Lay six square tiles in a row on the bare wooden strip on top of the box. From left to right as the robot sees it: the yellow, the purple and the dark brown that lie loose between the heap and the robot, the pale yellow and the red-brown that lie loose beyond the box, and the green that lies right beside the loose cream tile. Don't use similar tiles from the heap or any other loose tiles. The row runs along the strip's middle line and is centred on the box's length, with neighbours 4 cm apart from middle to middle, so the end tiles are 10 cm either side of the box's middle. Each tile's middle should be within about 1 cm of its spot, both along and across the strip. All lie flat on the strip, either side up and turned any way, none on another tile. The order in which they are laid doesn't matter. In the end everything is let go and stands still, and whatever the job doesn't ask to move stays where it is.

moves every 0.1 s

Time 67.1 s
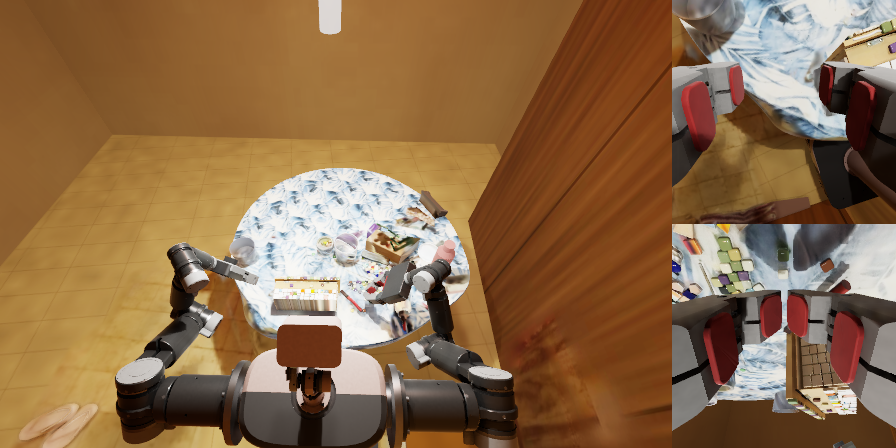C551 R532793396453585522459501409012e581745329 L410764400513593535593501463079e382724348

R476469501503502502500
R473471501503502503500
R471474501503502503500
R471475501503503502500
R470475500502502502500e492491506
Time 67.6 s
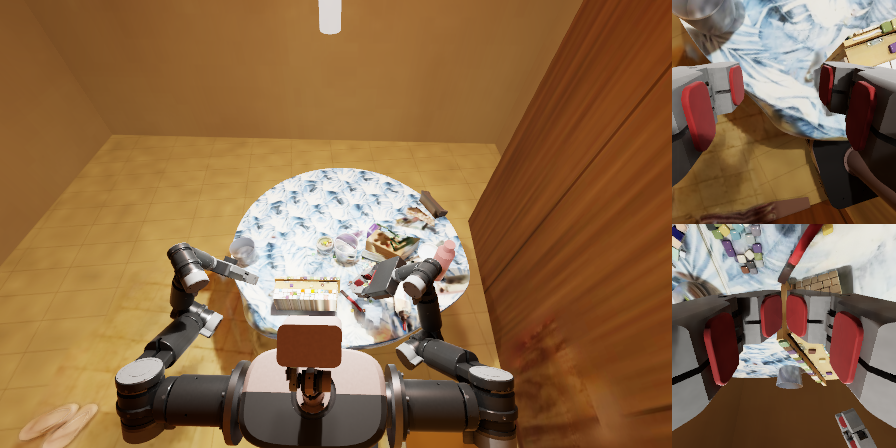C551 R518778397451582529454504411012e571741331 L410764400513593535593501463079e382724348

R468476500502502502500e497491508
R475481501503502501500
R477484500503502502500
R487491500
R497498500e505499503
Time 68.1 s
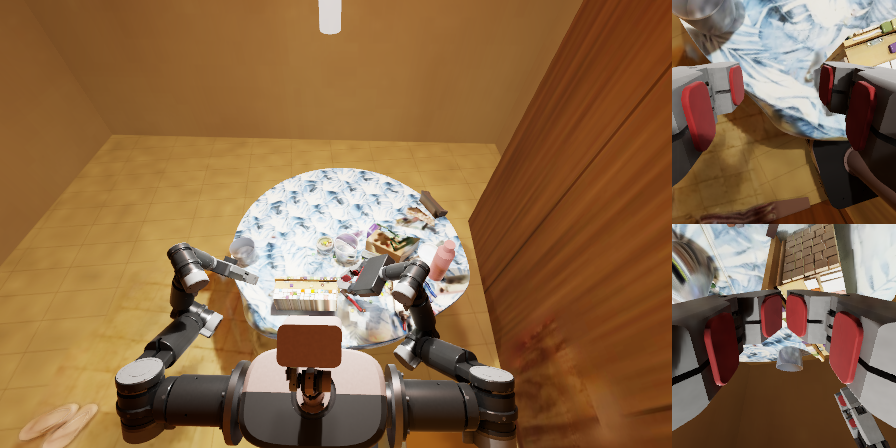C551 R504768398449579534451506413012e568738333 L410764400513593535593501463079e382724348

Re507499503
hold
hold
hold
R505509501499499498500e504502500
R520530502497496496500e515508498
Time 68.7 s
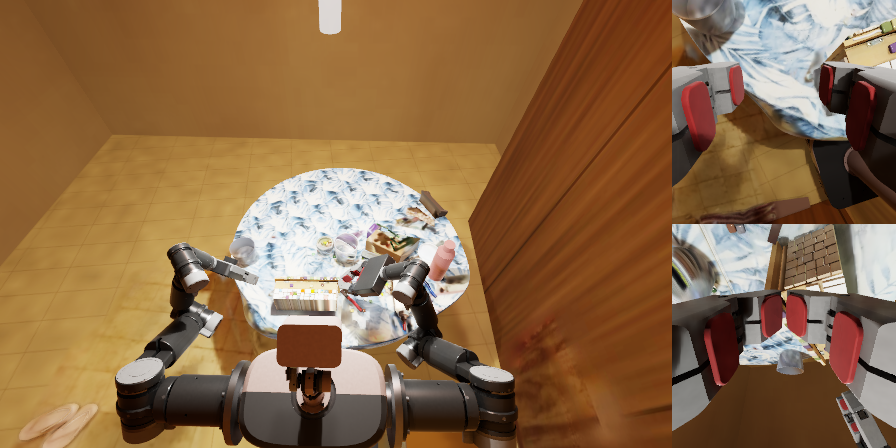C551 R507772398450580533452506412012e572739333 L410764400513593535593501463079e382724348

R538553502495494494500e528515494
R550564501494495494500e536517491
R555563499494495496500e537516489
R548551497495496498500e532511490
R532531498496499499500e520506494
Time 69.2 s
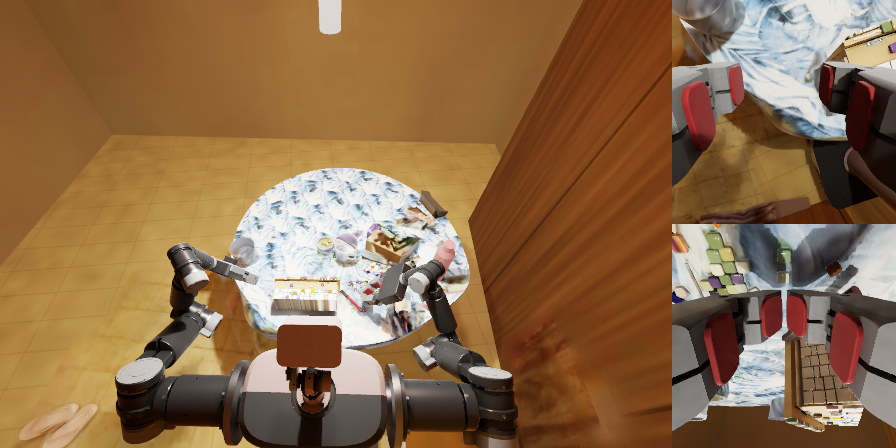C551 R531801397453586520461500408012e587746329 L410764400513593535593501463079e382724348

R513512499e507501498
R502502500
hold
hold
hold
R499502499500500500516
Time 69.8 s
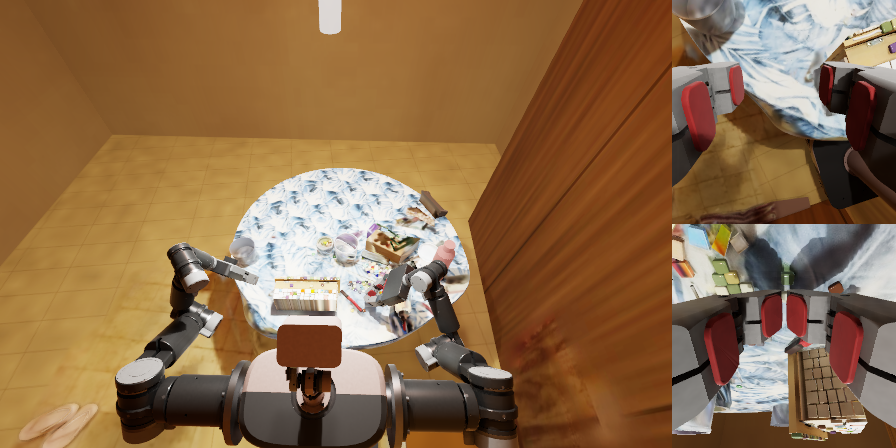C551 R533803397454587519461499408018e589746328 L410764400513593535593501463079e382724348

R498504499500500500516
R499504498
R500504499
R500504500
R500502500
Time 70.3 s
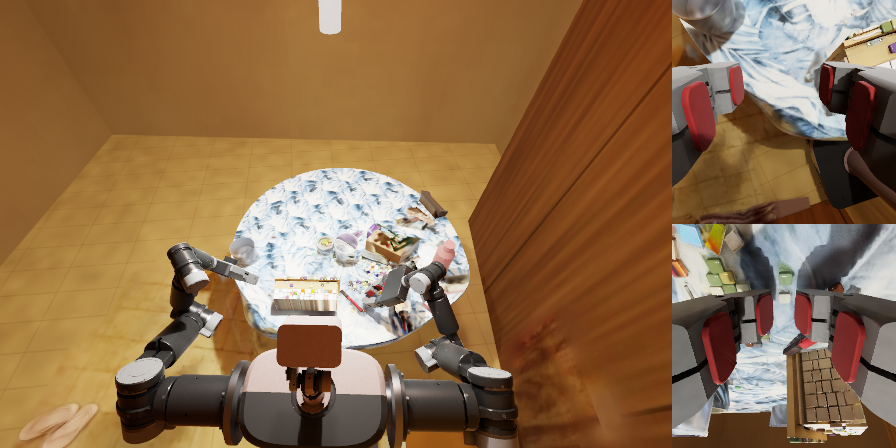C551 R532804397453586519461499408026e589747327 L410764400513593535593501463079e382724348

R500503499
R500503500
R501503500500500499505
R501502499
R501502499
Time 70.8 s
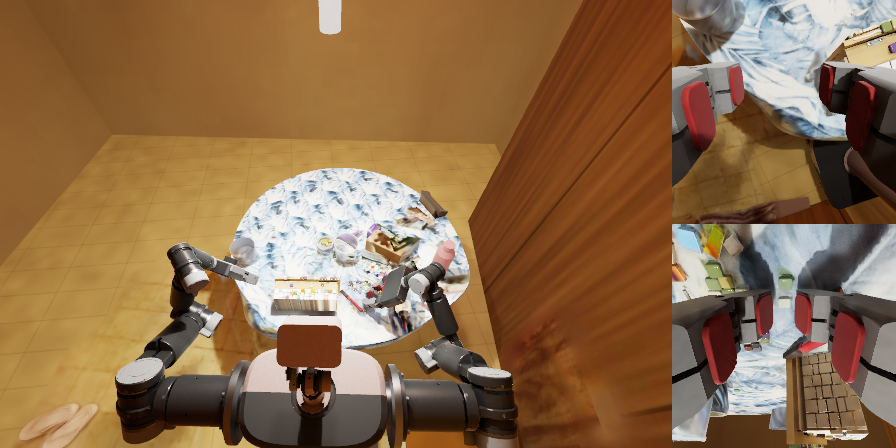C551 R532805397454587519461499408025e589747327 L410764400513593535593501463079e382724348

R501502499
R501502499
R502501499500500500505
R502501498
R502501498
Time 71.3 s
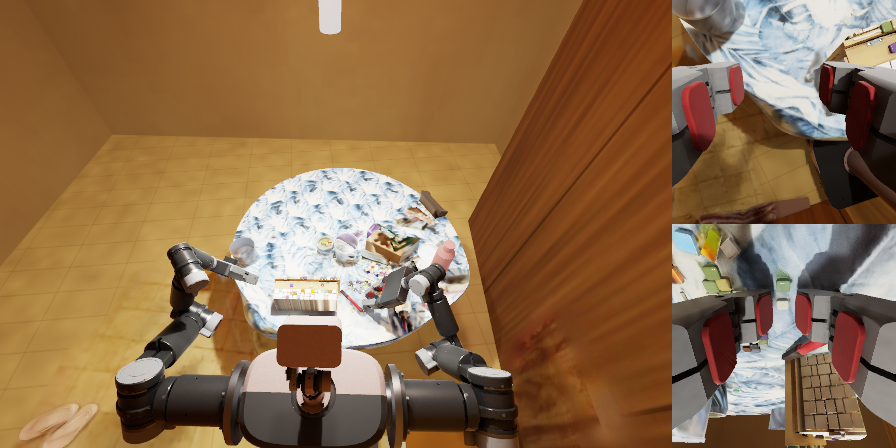C551 R532806396454587519461499408025e589748326 L410764400513593535593501463079e382724348

R502501499
R502501499
R502502498500500500505
hold
R501500499
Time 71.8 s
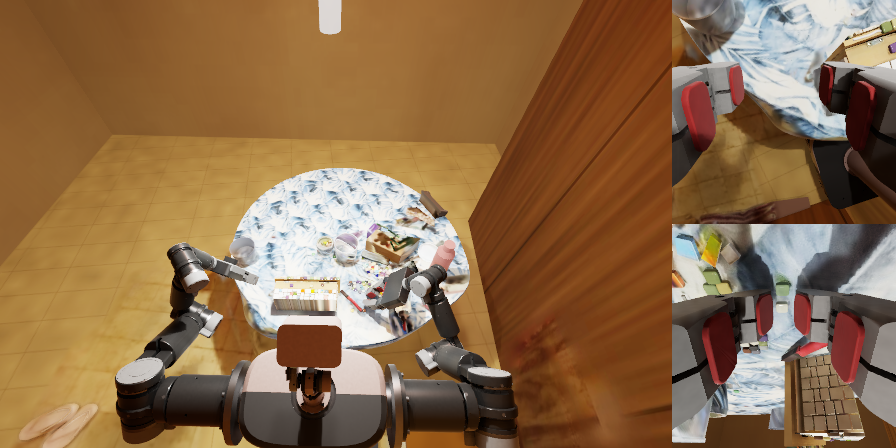C551 R533806396454586519461500408026e589749325 L410764400513593535593501463079e382724348

R502500499
hold
hold
hold
hold
R501501500
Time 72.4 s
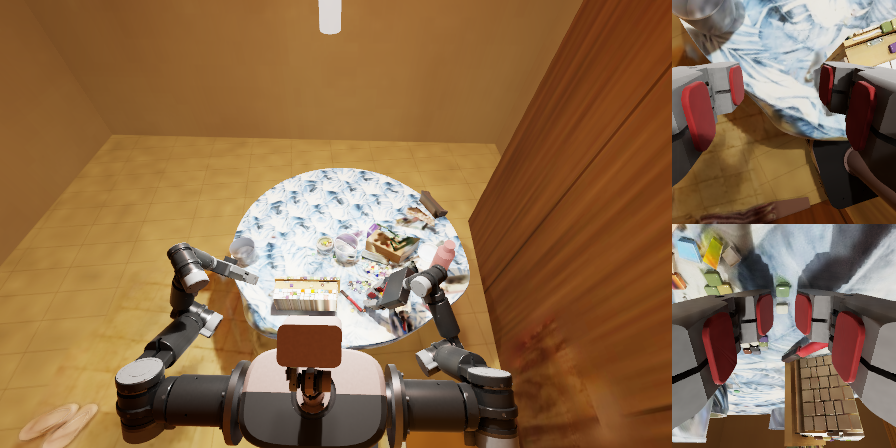C551 R533806395454586519461500408027e589749325 L410764400513593535593501463079e382724348

R501501501
hold
R500502501500499500488
R500503500500499500489
R501502500
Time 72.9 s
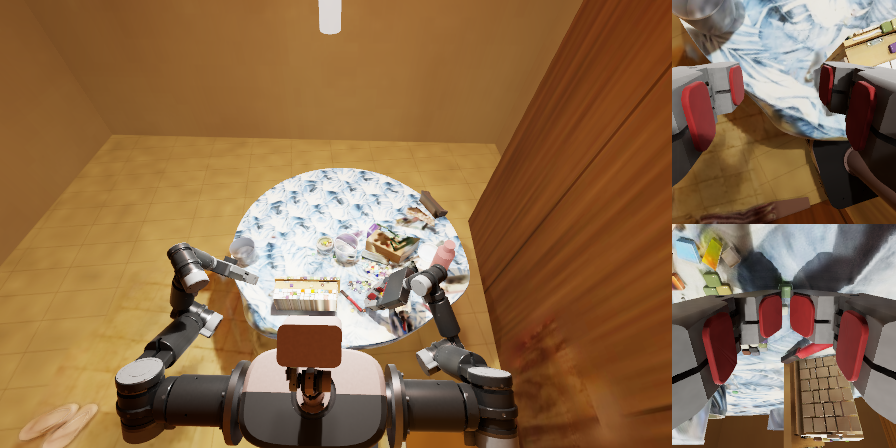C551 R533807396453586519462499408011e590748326 L410764400513593535593501463079e382724348

R503502500
R501499500
R500500500
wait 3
R500497500
R500494500
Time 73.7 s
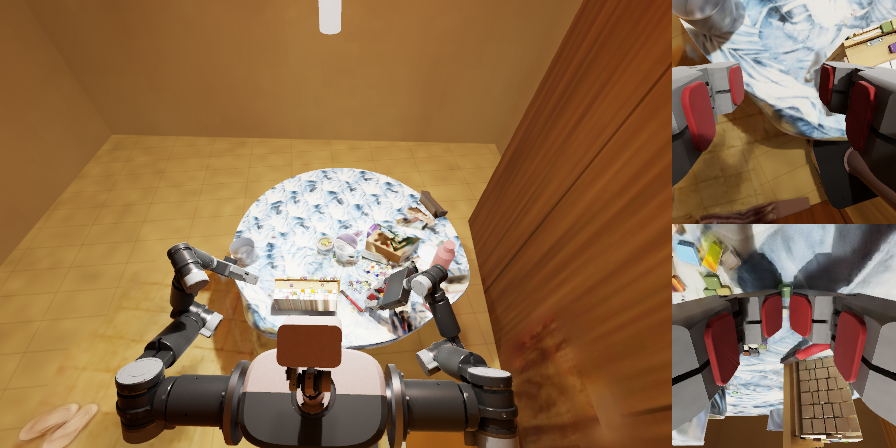C551 R534807395454587519462499408013e590748326 L410764400513593535593501463079e382724348

R500493500
R499491501
R499489501
R500486500
R497480500502502501500
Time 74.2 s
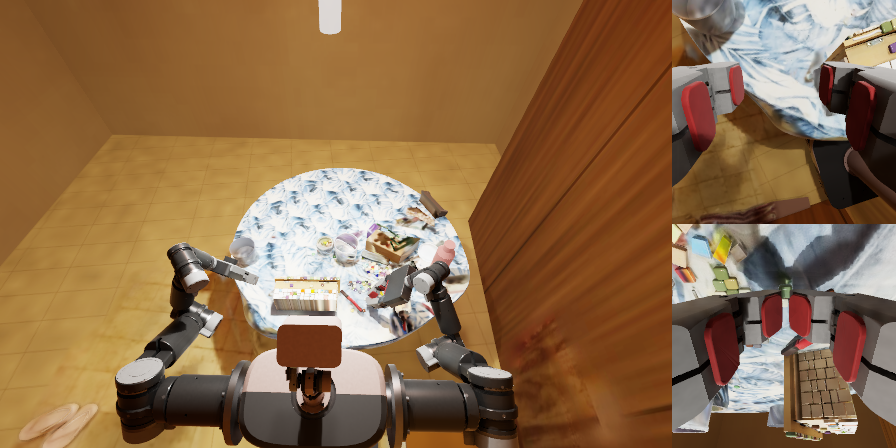C551 R534800395454587520461500408013e589746328 L410764400513593535593501463079e382724348

R494475502503503502500
R486471502502502502500
R480469501502502502500
R475469501503502503500
R473472501503502502500
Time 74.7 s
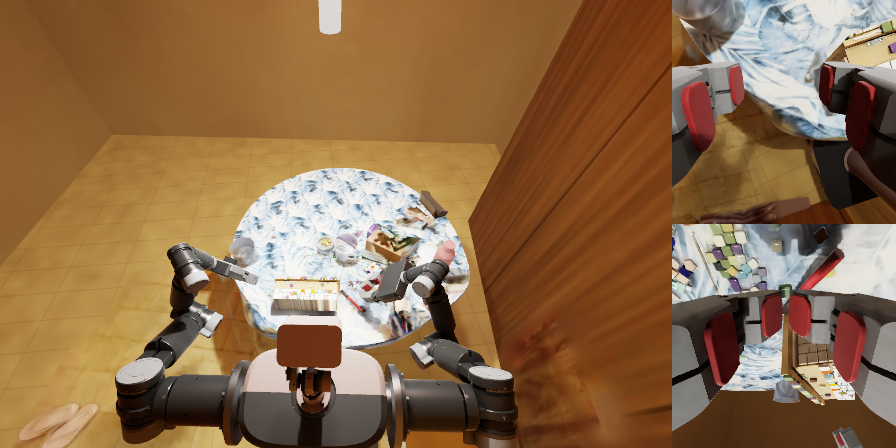C551 R526787396452584525457502410013e584744330 L410764400513593535593501463079e382724348

R471473502503502502500
R470474502503502502500
R469476501503502502500
R468476501503502503500
R473479501502502502500
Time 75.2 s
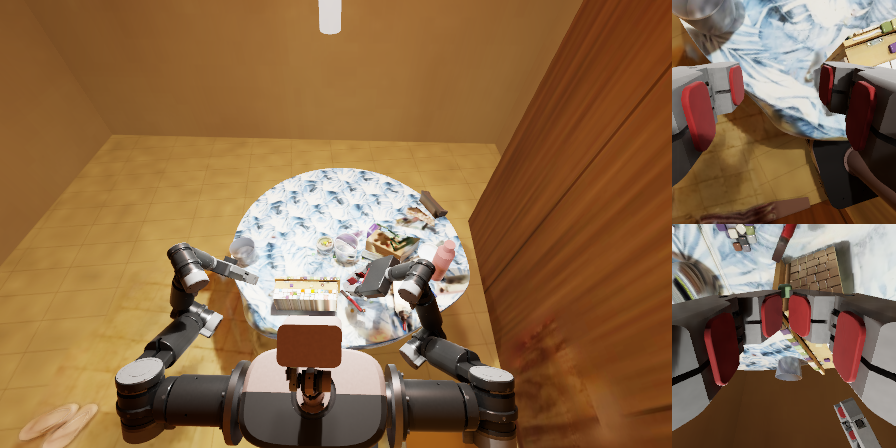C551 R511773397450581532453505412013e573740333 L410764400513593535593501463079e382724348

R477483501502503502500e496494505
R486491500e503498503
R498499499
hold
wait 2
R499502501e500502498
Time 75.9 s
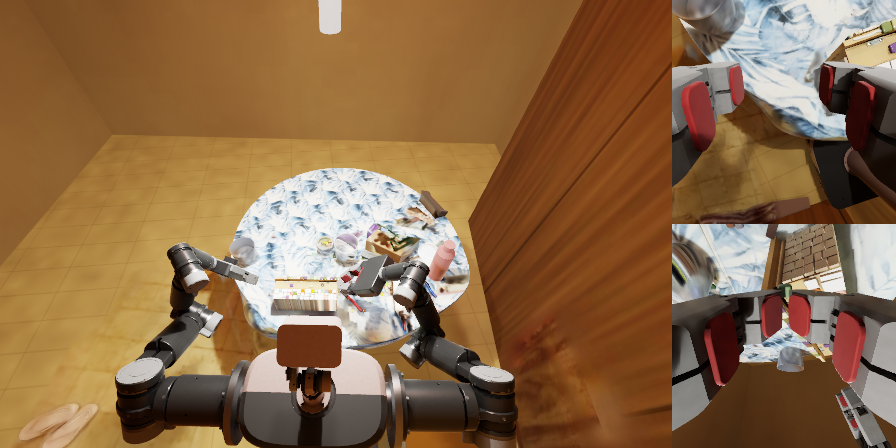C551 R504769398450579535450506414013e572739334 L410764400513593535593501463079e382724348

R497506504502502500500e499508494
R493510506504505501500e497516487
R489512504505506502500e495522481
R485511502506507503500e494524477
R481506499507506505500e493524474
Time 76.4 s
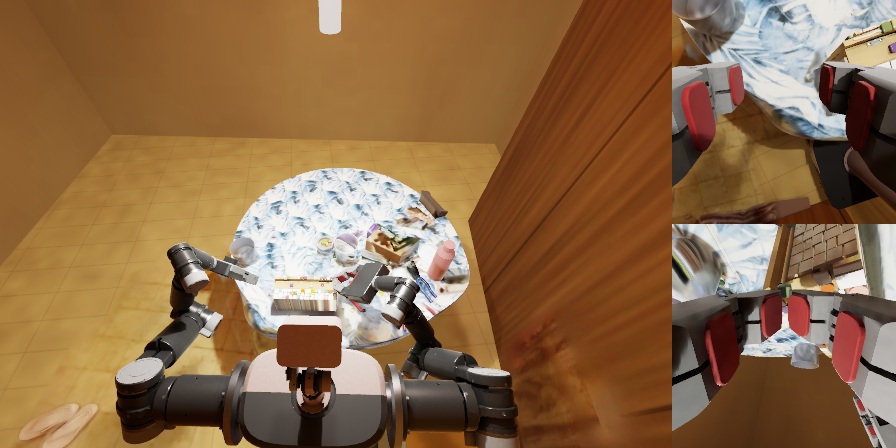C551 R499773401452573548441513420013e570747326 L410764400513593535593501463079e382724348

R480500495506505506500e493522473
R482496493505505507500e493517476
R485494494504503506500e495514479
R491496495502501503500e497507488
R497498498e499503495
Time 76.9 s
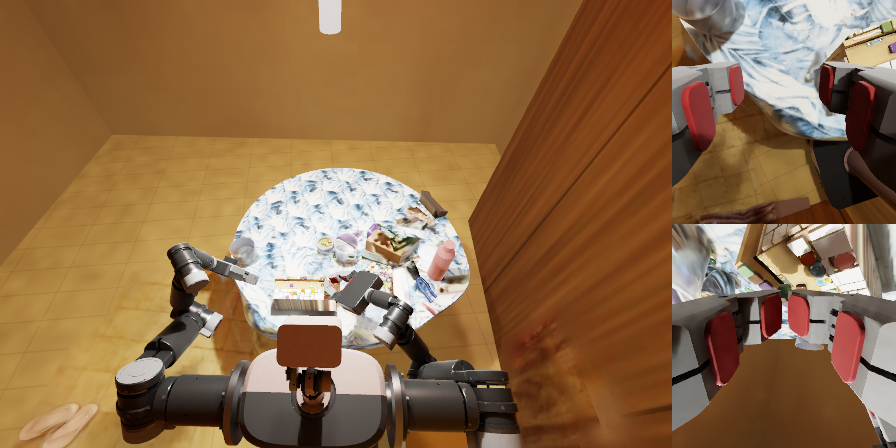C551 R492771399449565556435513425013e567754316 L410764400513593535593501463079e382724348

hold
hold
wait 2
R499502500
R499504500
R500504500
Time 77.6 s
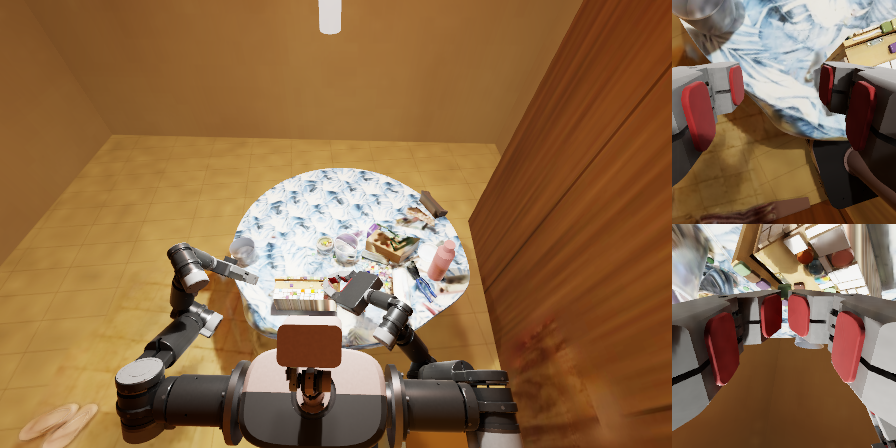C551 R491771399448564556435513425013e567755315 L410764400513593535593501463079e382724348

R500504500
R500503500
R500503500
R500502500
R500502500
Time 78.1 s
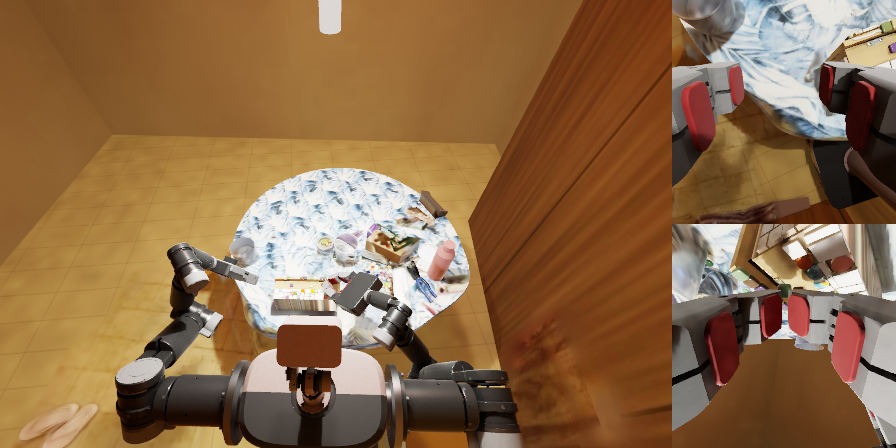C551 R491773399448564556435513425013e567755314 L410764400513593535593501463079e382724348

R500503500
R500503500
R500502500
R500502500
R500503500
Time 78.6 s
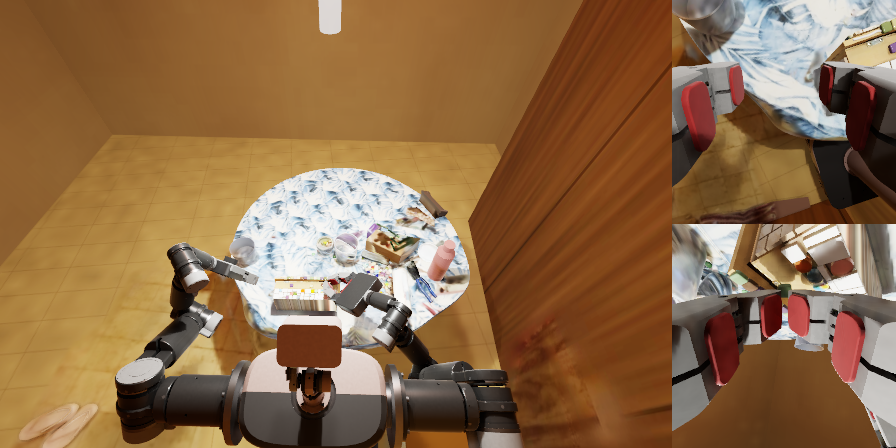C551 R491774399448564556435513425013e568756314 L410764400513593535593501463079e382724348

R500503500
hold
R500501500
R500502500
Re497502495
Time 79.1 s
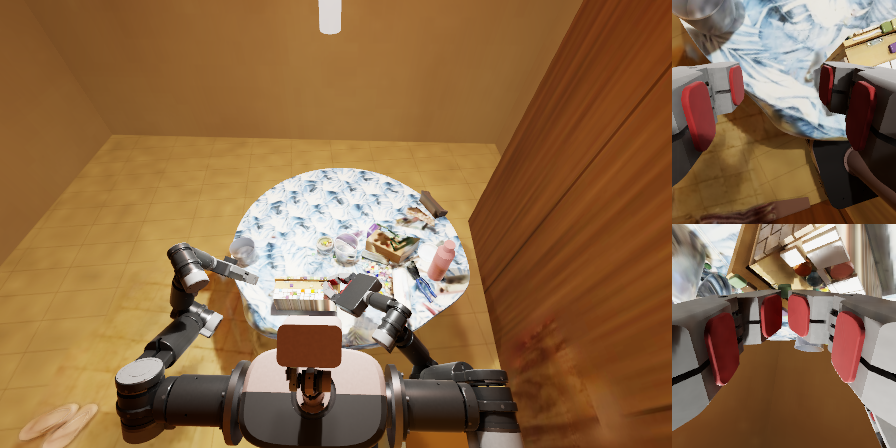C551 R491775399448564556435512425013e568756313 L410764400513593535593501463079e382724348

Re497501496
hold
hold
hold
R501501501
R501502501
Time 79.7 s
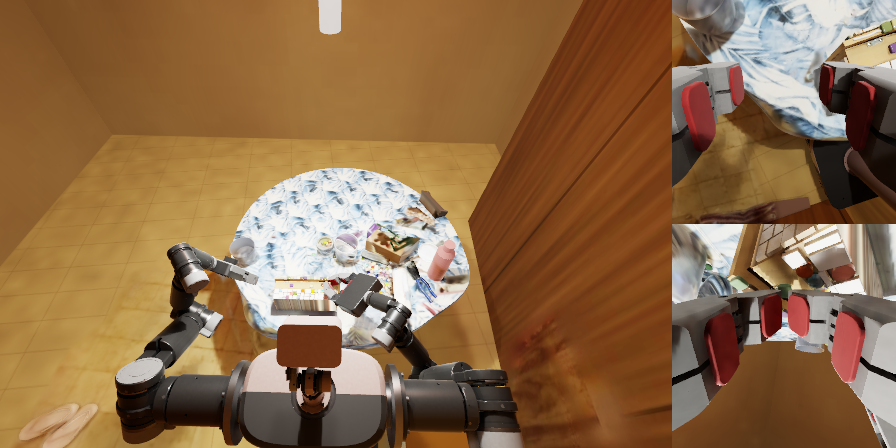C551 R491775399448564556435513425013e567757312 L410764400513593535593501463079e382724348

R501502501
R500502500
R500501500500500500510
R500500500500500500510
hold
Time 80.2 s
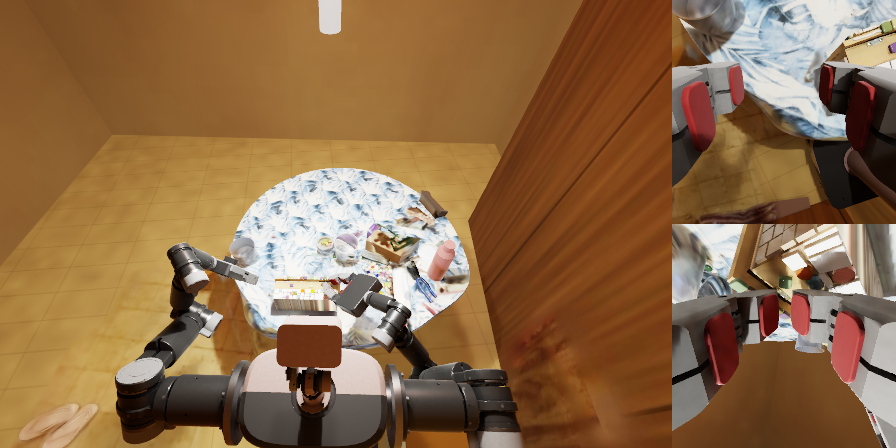C551 R491776399448564556435512425019e568757312 L410764400513593535593501463079e382724348

hold
R501496500
R500492500
R500485501
R500481500
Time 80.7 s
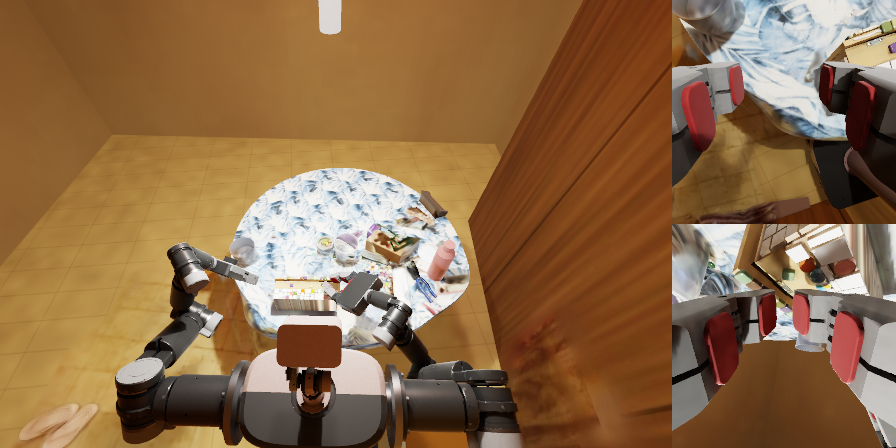C551 R492772399449565556435513425022e566755315 L410764400513593535593501463079e382724348

R500483500500501500540
R500486500499501500540
R502487499499500500530
R504487499499501499518
R502493500499501499506e503494510
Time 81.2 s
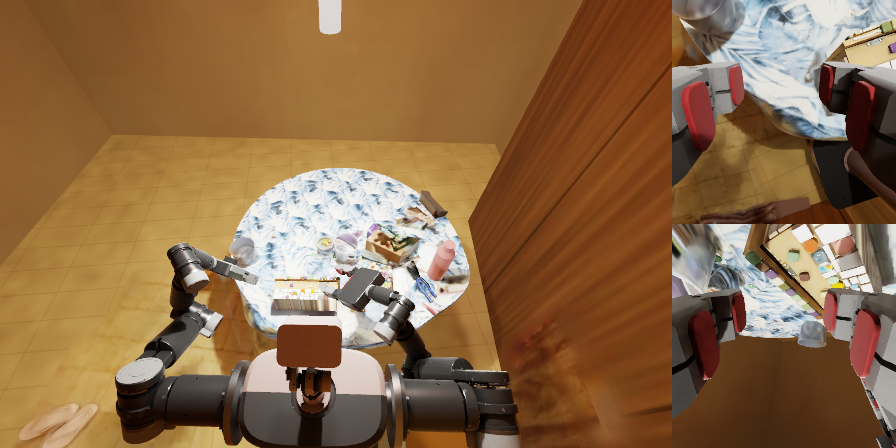C551 R493765399450566556434512426079e562750319 L410764400513593535593501463079e382724348

R499497501e507499506
hold
hold
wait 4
R505506500497501499500e501497504
R520518498490505494500e500486516
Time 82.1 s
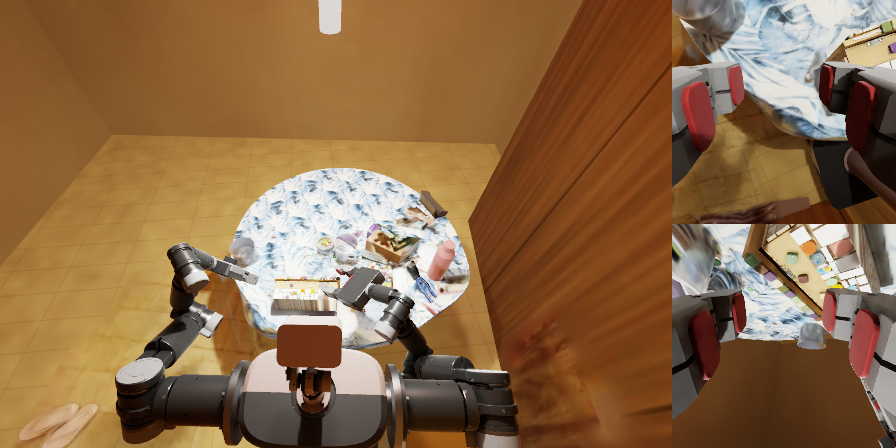C551 R495768398453570553433510427080e564747323 L410764400513593535593501463079e382724348

R536525495482509489500e498472528
R544520490479511488500e496464531
R542509485481510489500e496465526
R527502487488506492500e497475516
R510498496496502497500e499490506
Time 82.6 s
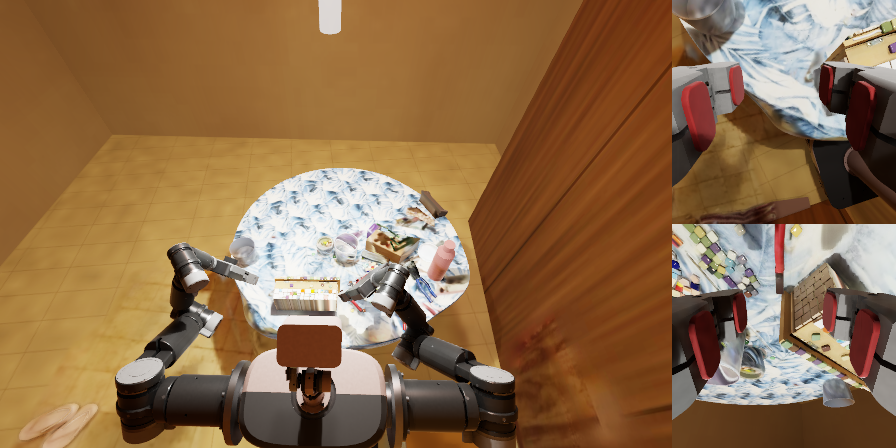C551 R514775392474590534423502436080e563734334 L410764400513593535593501463079e382724348

hold
hold
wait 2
R507519499499501500500e507512495
R520555495496503498500e521533484
R524562490495503497500e523533482
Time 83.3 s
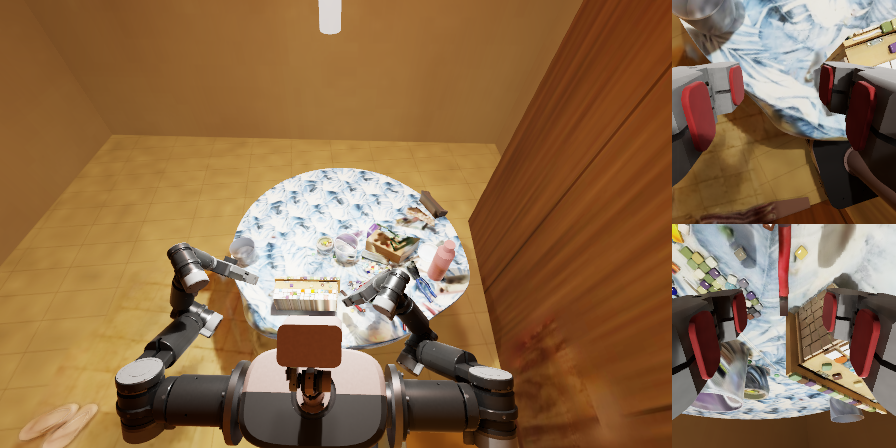C551 R517785391475591532421500438080e567740332 L410764400513593535593501463079e382724348

R514531493497501498500e512516490
R503506498
hold
hold
hold
R498503502500500500460
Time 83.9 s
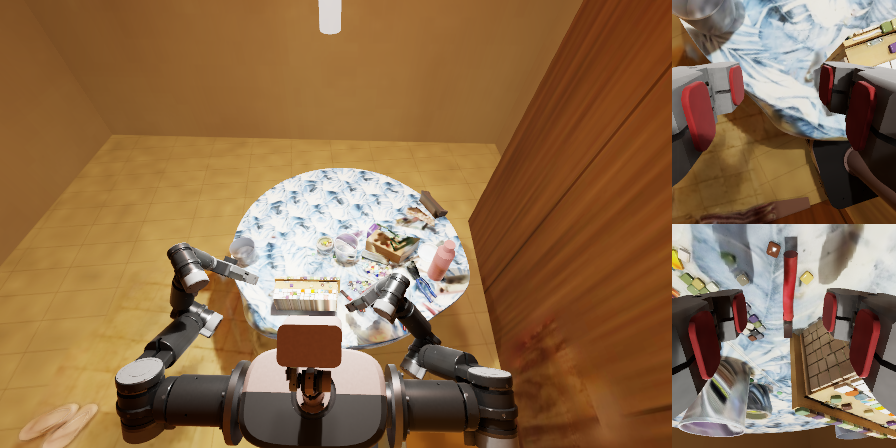C551 R520794389477593529421500439062e570744329 L410764400513593535593501463079e382724348

R495505503500500500460
R497503502500500500492
R497503502e507498505
R495506504500500500507e508497505
R496507505
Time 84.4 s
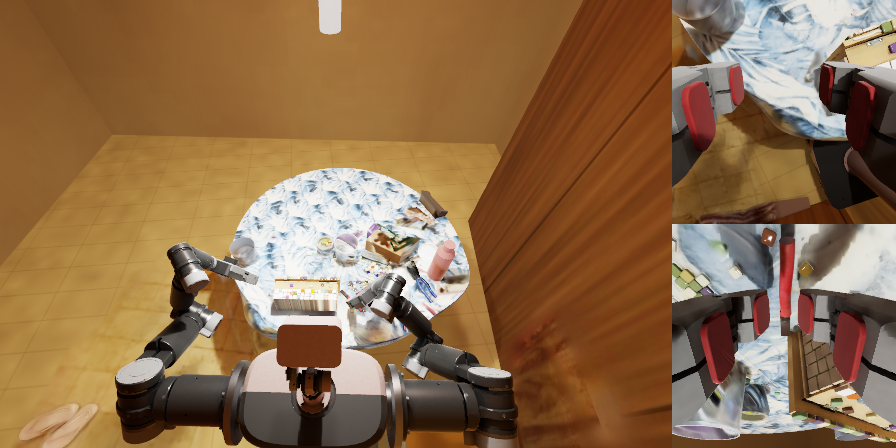C551 R518796391477593530421500439033e571743330 L410764400513593535593501463079e382724348

R498503502
R498504502
R497507504500500500507
R497507504
R498505503
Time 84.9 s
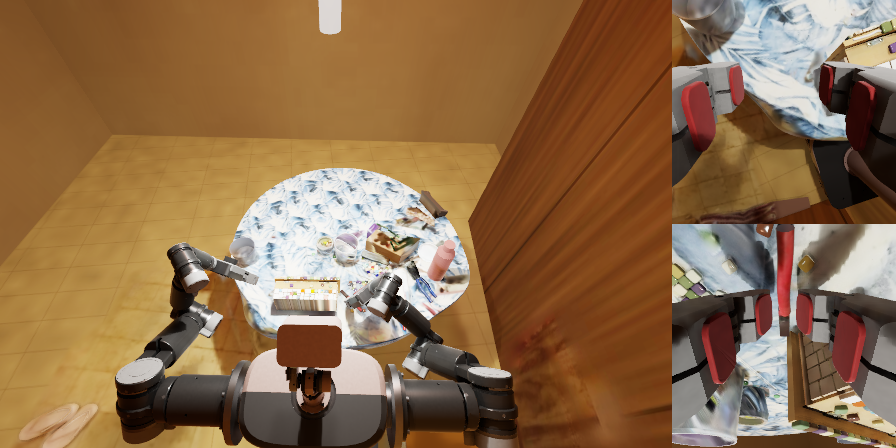C551 R516799393477593529421499439028e572743330 L410764400513593535593501463079e382724348

R499506501e506500502
R499507501500500500506e506500502
R501507501
R500506501
R500504500
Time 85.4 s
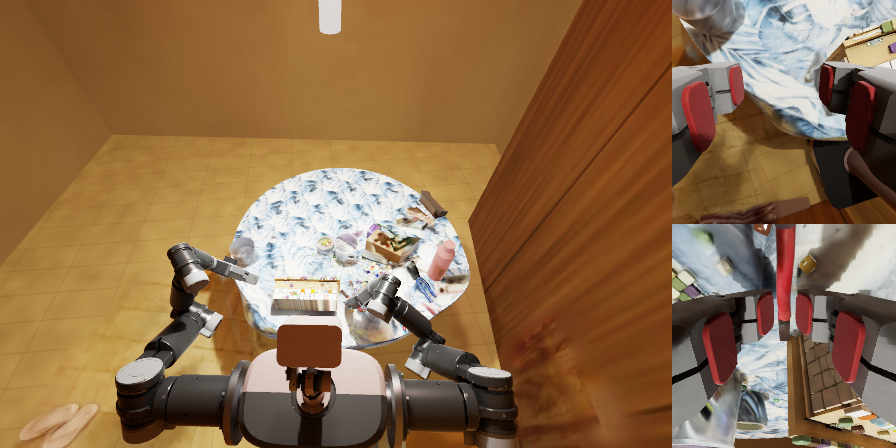C551 R516802394476593529421499439027e573744330 L410764400513593535593501463079e382724348

R500504500500500500507
R500505500500500500505
R501505500
R501504500
R500503500
